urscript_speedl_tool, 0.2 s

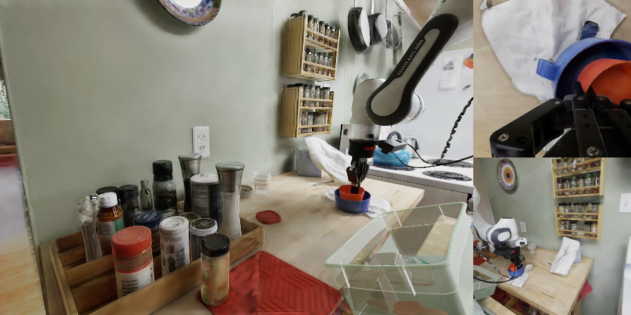R 395 250 724, -3 100 -1, -75 -3 -66, 5. Camera 310, 0 19 98, 100 -1 0

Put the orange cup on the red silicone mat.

speedl(in_tool([-0.002, 0.012, -0.143, -0.01, 0.00, -0.02]), a=5)
rq_move(255)
